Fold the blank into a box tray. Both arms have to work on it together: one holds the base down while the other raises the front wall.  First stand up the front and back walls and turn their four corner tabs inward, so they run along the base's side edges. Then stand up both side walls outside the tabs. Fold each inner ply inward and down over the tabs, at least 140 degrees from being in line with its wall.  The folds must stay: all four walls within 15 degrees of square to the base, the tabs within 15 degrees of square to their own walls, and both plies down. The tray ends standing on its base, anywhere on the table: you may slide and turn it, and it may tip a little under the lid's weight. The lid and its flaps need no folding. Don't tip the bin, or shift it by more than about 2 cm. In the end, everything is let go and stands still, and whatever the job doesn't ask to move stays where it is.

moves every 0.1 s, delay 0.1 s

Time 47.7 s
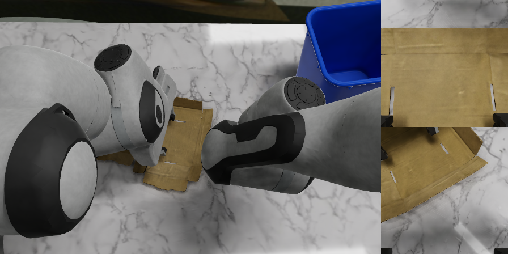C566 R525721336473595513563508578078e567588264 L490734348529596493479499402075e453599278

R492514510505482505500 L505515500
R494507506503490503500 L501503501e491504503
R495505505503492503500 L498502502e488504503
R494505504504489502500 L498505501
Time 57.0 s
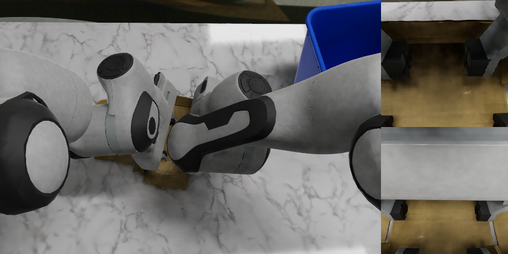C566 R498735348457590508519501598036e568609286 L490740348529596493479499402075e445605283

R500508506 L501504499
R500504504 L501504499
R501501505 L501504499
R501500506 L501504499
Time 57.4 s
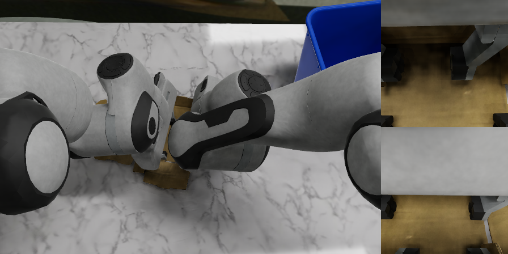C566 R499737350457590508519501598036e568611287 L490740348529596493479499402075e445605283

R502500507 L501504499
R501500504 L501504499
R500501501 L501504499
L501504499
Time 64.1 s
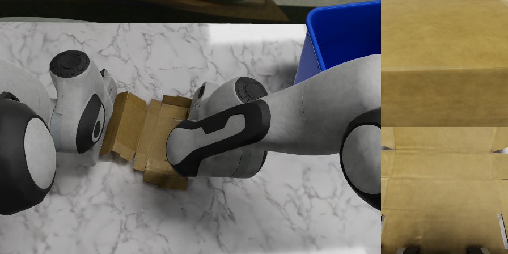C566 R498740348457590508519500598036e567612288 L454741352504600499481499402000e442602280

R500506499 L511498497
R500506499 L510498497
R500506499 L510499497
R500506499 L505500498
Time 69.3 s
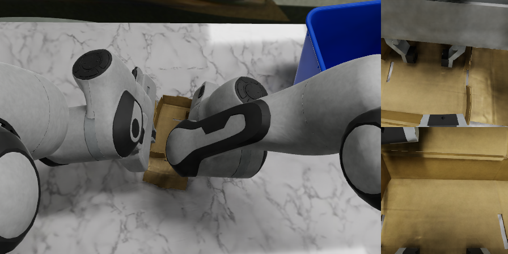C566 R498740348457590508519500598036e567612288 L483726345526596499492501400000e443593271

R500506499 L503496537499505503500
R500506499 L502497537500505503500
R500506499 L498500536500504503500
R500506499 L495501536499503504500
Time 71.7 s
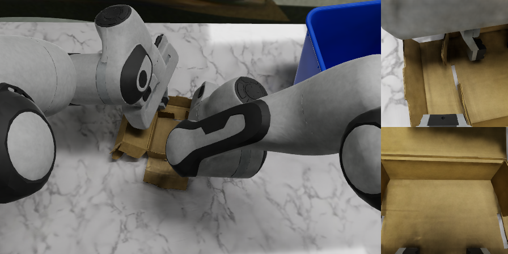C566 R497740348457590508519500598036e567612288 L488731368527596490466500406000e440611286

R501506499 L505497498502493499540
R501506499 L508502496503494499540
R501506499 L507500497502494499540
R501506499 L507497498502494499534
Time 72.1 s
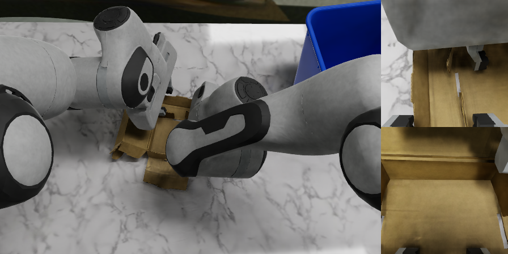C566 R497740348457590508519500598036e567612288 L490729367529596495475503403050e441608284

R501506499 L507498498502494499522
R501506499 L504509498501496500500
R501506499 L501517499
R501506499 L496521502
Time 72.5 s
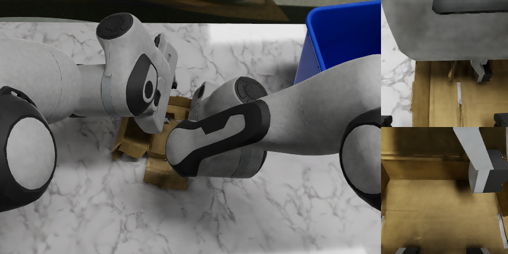C566 R497740348457590508519500598036e567612288 L492730366530595499482505402076e442607284

R501506499 L494519503
R501506499 L494513503
R501506499 L496510503
R501506499 L498508502
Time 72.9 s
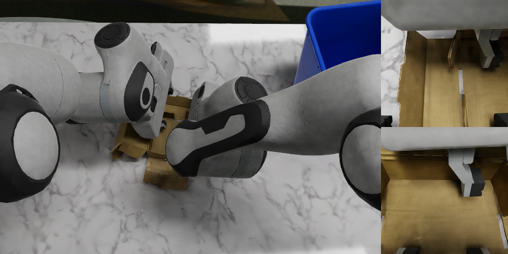C566 R497740348457590508519500598036e567612288 L489737367530595499482504402076e441611287

R501506499 L498508501
R501506499 L499507501
R501506499 L500506501
R501491499 L500506501
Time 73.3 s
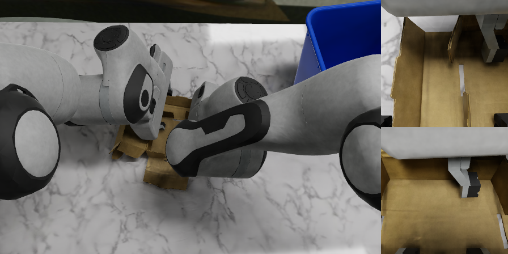C566 R497740348457590508519500598036e567611287 L489739367530595499482504402076e441613287

R500476499 L501506501
R501476499 L501505501
R499475490501499500500 L501503502
R498479482502499500500 L500503501
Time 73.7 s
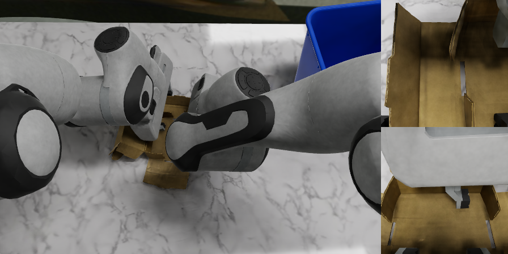C566 R497732348457590508518500598036e567606284 L489740367530595499482504402076e441613288

R496483470504498500500 L500503501
R497491464505498499500 L500503501
R496502465505498499500 L500503501
R498502479503499500500 L500502501
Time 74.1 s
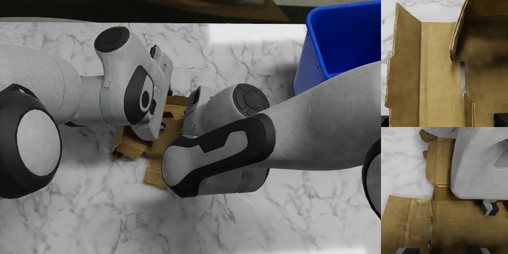C566 R495728336457590511515495599036e567600279 L489740367530595499482505402076e441614288

R498498485503499500500 L500502501
R499498485503499499500 L500502501
R499500480503499499500 L500503501
R498499485 L500503501
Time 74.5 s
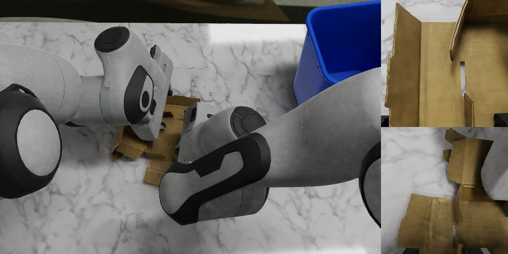C566 R494728329458590514513490599036e566599278 L489740367530595499482505402076e441614288

R500498491501500500500 L500502501
R500499492 L500502501
R500499491502500500500 L500502501
R500499491 L500503501
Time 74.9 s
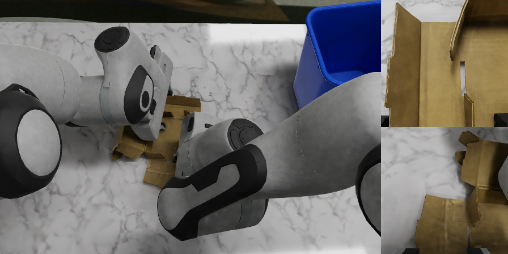C566 R493728325458589515512489599036e564598277 L489740367530595499482505402076e441614288

R499499491502500499500 L500503501
R499499492 L500502501
R500499496 L500502501
R502499498 L500502501
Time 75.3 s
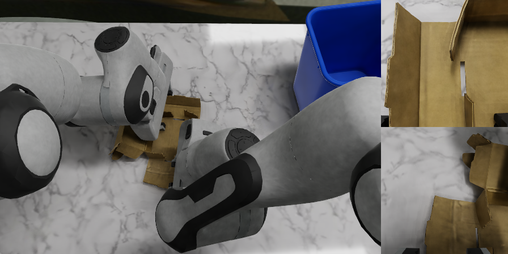C566 R493728322458589517511487598036e563598276 L489740367530595499482505402076e441614288

R503499500 L500502501
R501499500 L500502501
L500502501
L500503501
L500502501
L500502501
L500503501
L500502501
R501508499500499500500 L500504501
R503516499500498500500 L500505501
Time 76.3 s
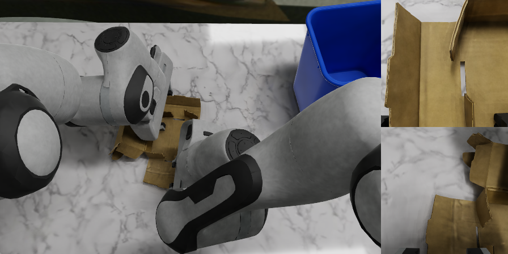C566 R493728322459589517511487598036e562598276 L489740367530595499482505402076e441614288

R502523500 L500505501
R500523502 L500505501
R498518502 L500505501
R499514502 L500505501
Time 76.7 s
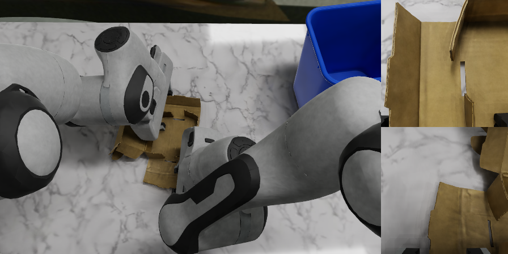C566 R494736321458589516510487599036e562603281 L489740367530595499482504402076e441614288

R500508503 L500505501
R500505503 L500505501
R500502504 L500505501
R501502505 L500505501
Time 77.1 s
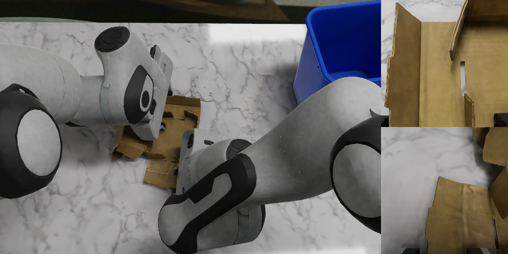C566 R494738322458589516510487599036e562606283 L489740367530595499482504402076e441614288

R501500506 L500505501
R500499506 L500505501
R500496505 L500505501
R501494504 L500505501
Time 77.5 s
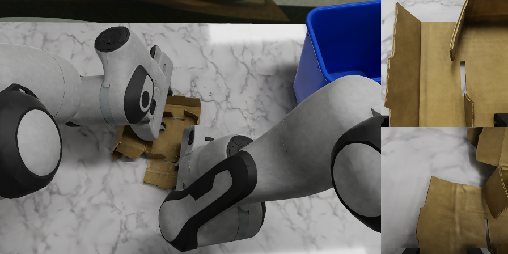C566 R494738324458589517510487599036e562606283 L489740367530595499482504402076e441614288

R501493504 L500505501
R501495503 L500505501
R501499501495499501500 L500505500
R500501500490499502500 L500505500
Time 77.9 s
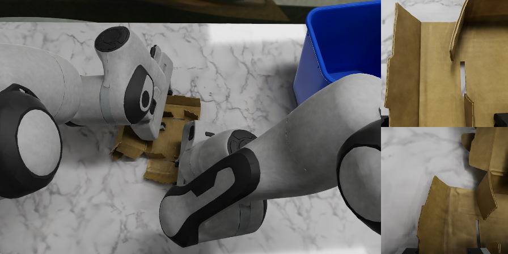C566 R494736325458590516510487599036e563604282 L489740367530595499482504402076e441614288

R501501502493500502464 L500505500
R500501502498500501464 L500505500
R497502498500500500480 L500505500
R497502499 L500505500
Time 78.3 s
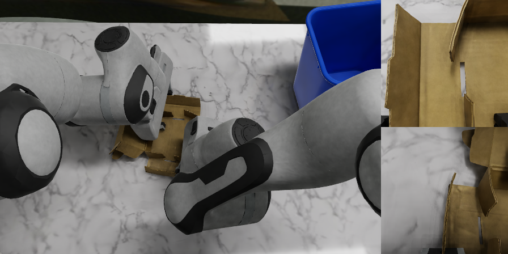C566 R495736325457590509510495599002e567604282 L489740367530596499482505402076e441614288

R499499500 L501505500
R499495500 L501505500
R499490502 L501505500
R499487504 L501505500
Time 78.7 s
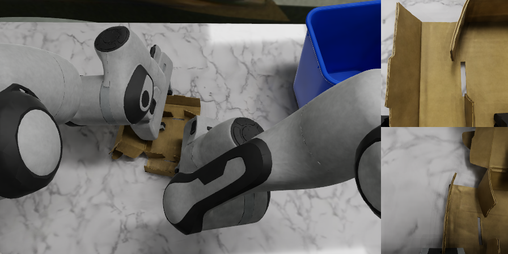C566 R495735325457590509510495599002e567603282 L489740367530596499482505402076e441614288

R500487507 L501505500
R501490508 L501505500
R501494506 L501505500
R501496506 L501505500
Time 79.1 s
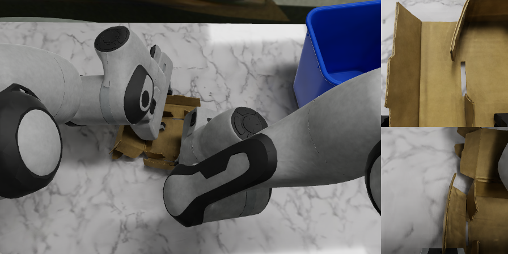C566 R495730328457590509510495599002e568601279 L489740367530596499482505402076e441614288

R501497507 L501505500
R502496508 L501505500
R502497508 L501505500
R502498507 L501505500
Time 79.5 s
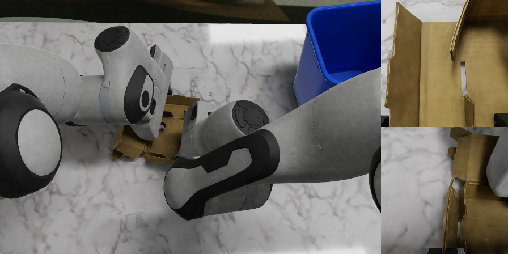C566 R495728330457590509510495599002e568600278 L489740367530596499482505402076e441614288

R502499507 L501505500
R501500505 L501505500
R501501502 L501505500
L500505500
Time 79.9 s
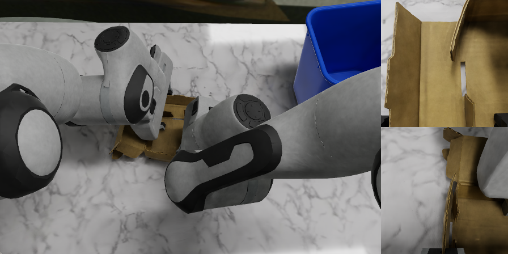C566 R495728332457590509511496599002e569600278 L489740367530596499482505402076e441614288

L500505500
L501505500
L501505500
L500505500
L500505500
L501505500
R499500501500504500527 L500505500
R497499502500508501527 L500505500
R498497507501506500522 L500505500
R500496511 L501505500
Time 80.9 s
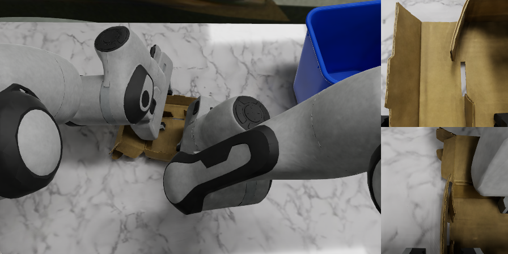C566 R495728333457590511516495599028e568600278 L489740367530596499482505402076e441614288

R503498517 L501505500
R503501518 L500505500
R502507516 L500505500
R501511515 L500505500
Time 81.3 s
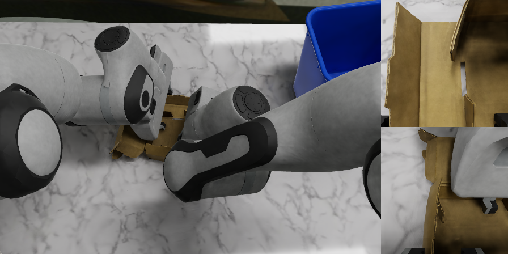C566 R496727339458590512517495598028e567601279 L489740367530596499482505402076e441614288

R500510510 L500505500
R499507506 L501505500
R500495500 L500505500
R499485498 L500505500
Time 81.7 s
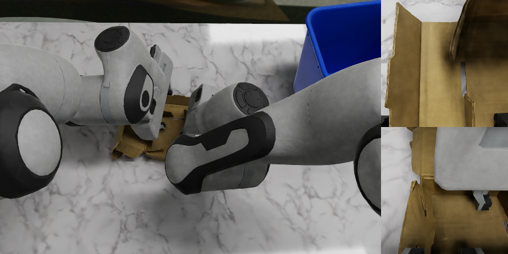C566 R496731342457590512517495598028e567604282 L489740367530596499482505402076e441614288

R498485487 L501505500
R497491478 L500505500
R498503478 L500505500
R500507485 L500505500
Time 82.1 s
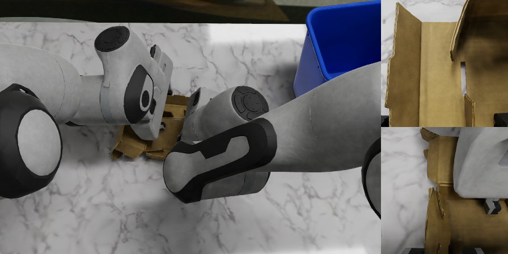C566 R495728336458590511517495599028e567601279 L489740367530596499482505402076e441614288

R503513494 L500505500
R502517499 L500505500
R502518502 L500505500
R502516502 L501505500
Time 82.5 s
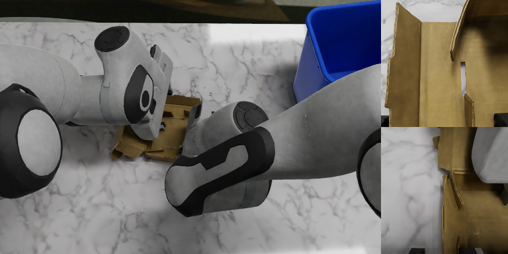C566 R496733333458590512517495598028e567603282 L489740367530596499482505402076e441614288

R502509502 L500505500
R501505502 L500505500
R500501503500500500491 L500505500
R500499504500500500491 L500505500
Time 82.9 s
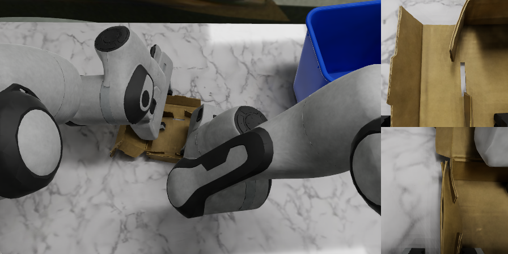C566 R497737334457590512517495598024e567607284 L489740367530596499482505402076e441614288

L500505500
L500505500
L500505500
L500505500
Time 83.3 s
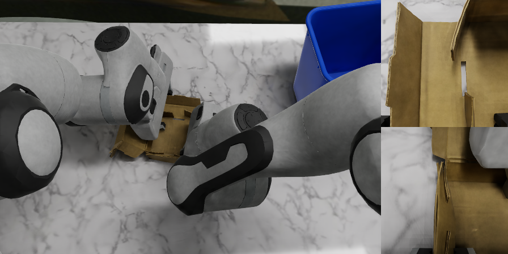C566 R497737335458590512517495598016e567607284 L489740367530596499482505402076e441614288

R500499500500500500512 L500505500
R500499500500500500512 L500505500
R498488500500500500507 L502490499
R497478500 L503475499
R500472507500500500506 L504463495500499500500
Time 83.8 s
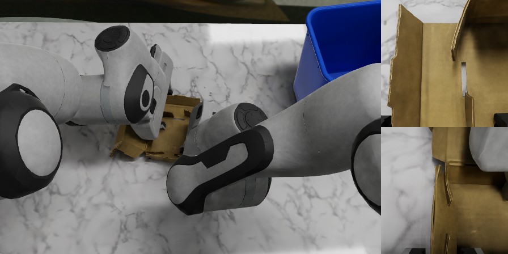C566 R496735335457590512517495598027e568606283 L489738367530596499482505402076e441612287

R503476515500500500506 L502461491
R506489527499500501505 L498481477498499500500
R506499533 L494497467496499499500
R506503536499500500500 L492504462496500500500
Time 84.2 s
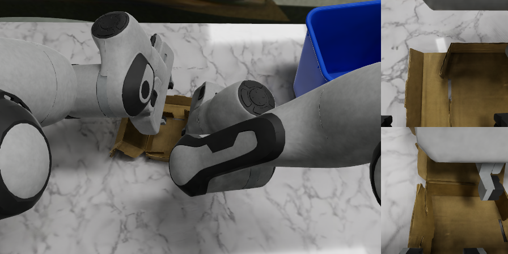C566 R498727342457590512517495598031e570602280 L490726362529596498483503401076e442603280

R504504535497501500500 L494501464
R501501534496502500500 L497499464498500500500
R500501533496502501500 L498500465497500500500
R501502522 L497501477
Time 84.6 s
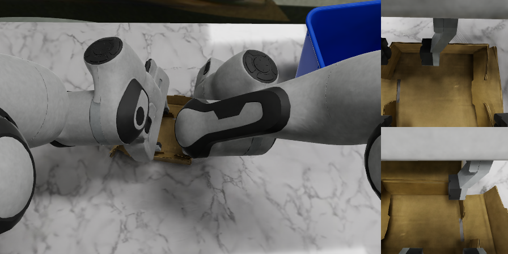C566 R500728356457590509519499598031e571607284 L487727347529596494483499401076e440597274

R500502517497500500500 L498500483
R500500515497501500500 L500500483499500500500
R500499518 L499501481
R500501515 L499499486499500500500
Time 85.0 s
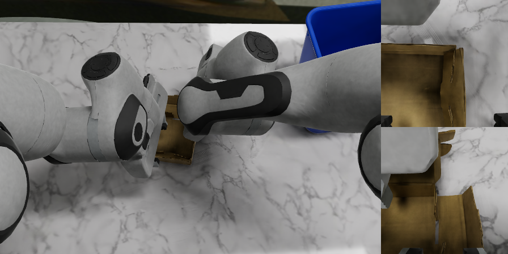C566 R501728364456590506520503598031e571610286 L486728339528596492483497402076e440595271

R500502510499500500500 L499500489
R499501509 L499500491
R500500508498500500500 L499500492499499499500
R499500508 L500499492
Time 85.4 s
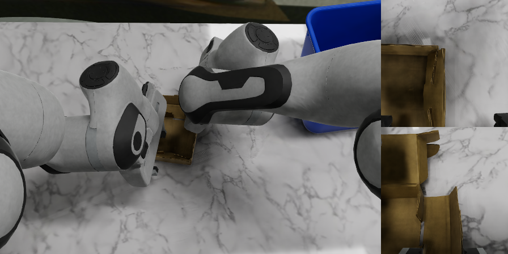C566 R502728368456590505521504598031e571613288 L486728334528596491483496402076e440593270

R499500508 L500499492
R499500508499501500500 L500499492
R499501505 L500500495499500500500
R499500503 L499500498
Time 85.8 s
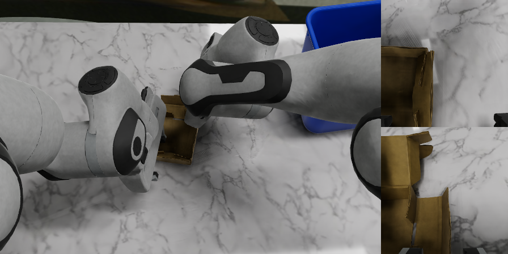C566 R502729370456590504521506598031e571614289 L486728331529595490483495402076e440592269

hold
hold
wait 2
R500504502500502500500 L497508501500502500500
R501508503500504500500 L494518502500504500500
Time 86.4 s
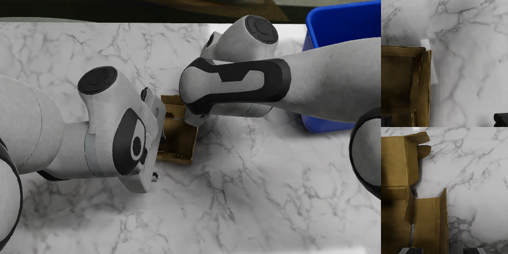C566 R502729371456590504522506597031e571615289 L486729331528595490483494402076e440593269

R501513504 L494523503
R500515504 L497521503
R499513503 L499513502
R499511502 L500509501
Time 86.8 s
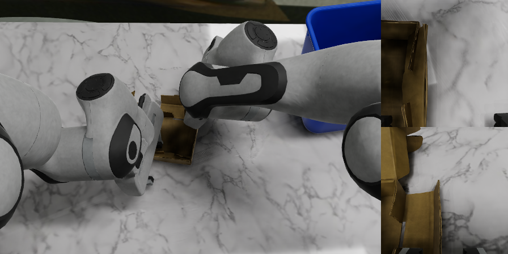C566 R502734372456590505525506597031e570617291 L483736332528595488480494402076e438597274

R499507500 L499507501
R500504499 L499507501
R499501496 L500506501
R498500493 L501506501
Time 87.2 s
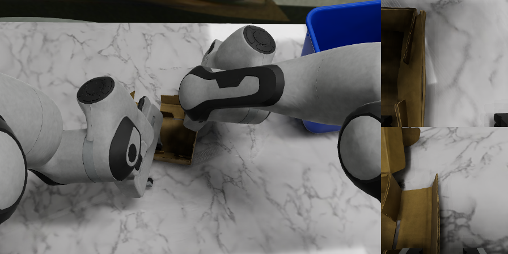C566 R502736372456590505525506597031e569619292 L483739332528595488480494402076e438599276

R498500492 L500505501
R499499493 L500504500
R500499496 L500504500
R500499498 L500504500
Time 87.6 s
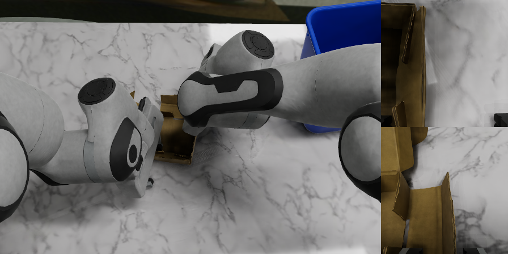C566 R501737369457590505524506597031e569618291 L483740332528595488480494402076e438600276

R500499500 L500504500
R500499501 L500504500
R500499501500500500470 L500504500
R500499502500500500470 L500504500
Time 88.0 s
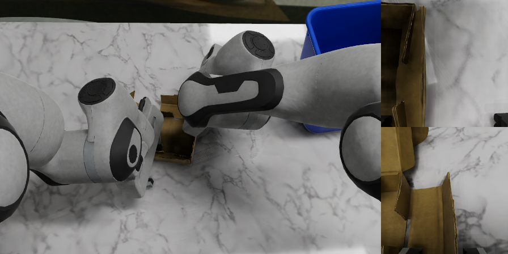C566 R501736369456590506525506597024e570618291 L483740332528595489480494402076e438600276

R500500501500500500483 L500504500
L500504500
L500504500
L500504500
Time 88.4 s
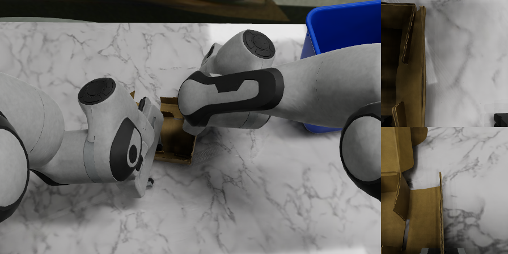C566 R502736370456590506525506597003e570618291 L483740332528595489480494402076e438600276

R499497500 L500504500
R499493499 L500504500
R499488497 L500504500
R499486495 L500504500
R499486492 L500504500
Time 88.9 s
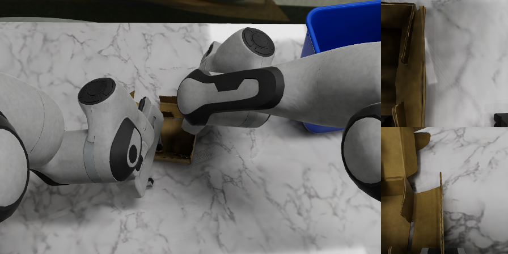C566 R501733369456590506524506597002e569616290 L483740332528595489480494402076e438600276

R500489491 L500504500
R501492494 L500504500
R500494495 L500504499
R500495495 L499504499
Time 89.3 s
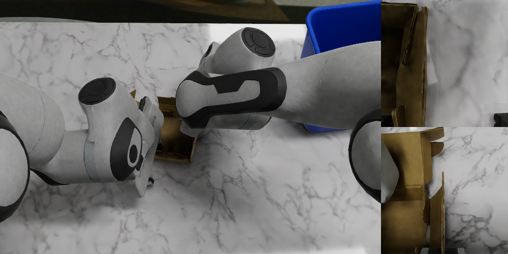C566 R500730366457590505524506597002e570612288 L483740332528595489480495402076e438600276

R500494494 L499504499
R500495495 L499504499
R500495495 L499504499
R500496494 L499504499
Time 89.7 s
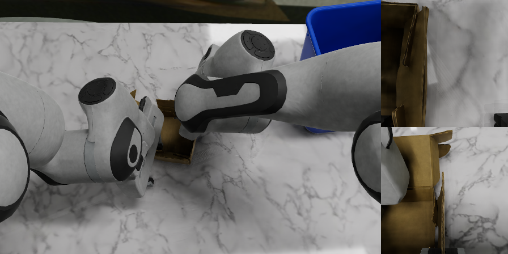C566 R500729363456590505524506597002e570611287 L483740332528595489480495402076e438600276

R501496495 L499504499
R501497499 L499504499
R501497501 L499504499
R501497501 L499504499
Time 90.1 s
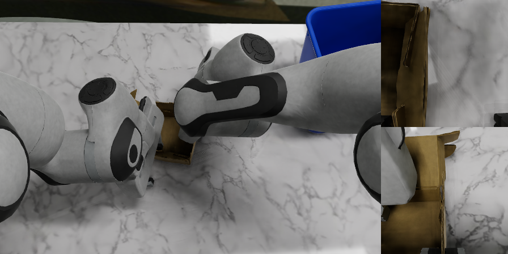C566 R500729361456590505525506597002e570610286 L483740332528595489480495402076e438600276

R501497501 L499504499
R501497501 L499504499
R501497501 L499504499
L499504499
L499505499
L499505498
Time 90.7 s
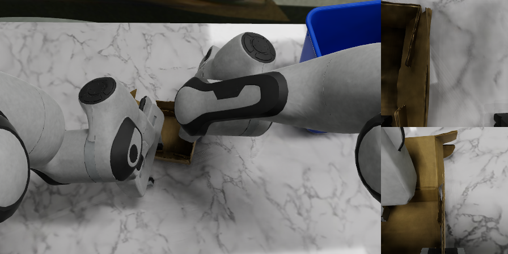C566 R500728362456590506525506597002e570609286 L483739332528595489480495402076e438600276

L499505498
R502499499500498500527 L499505498
R504499498500496501527 L499505498
R503498496500497501522 L499504499
R499499492 L499504499
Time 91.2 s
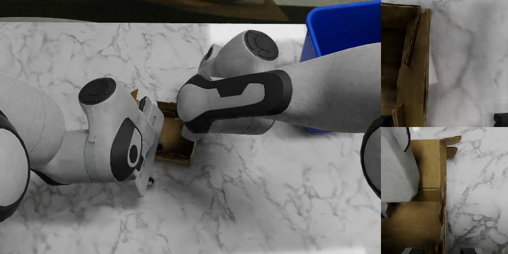C566 R501727361456590505522506597028e571609285 L483740332528595489480495402076e438600276

R494502487 L499504499
R494504483 L499504499
R496510484 L499504499
R497513486 L499504499
